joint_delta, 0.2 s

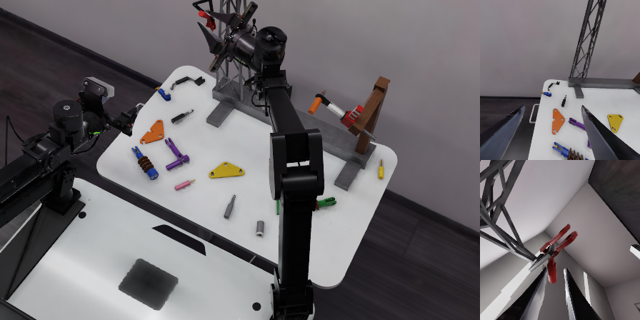R joints 36 110 88 33 -42 143, 388 113 429, 20 97 13, -70 23 -67, 26. L joints -6 8 1 -2 -2 -3, 250 281 202, 97 -8 -21, -7 -100 5, 88. Camera -399 -397 1233, 51 27 -82, 48 -88 0

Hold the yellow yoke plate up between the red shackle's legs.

R503501502510512499502
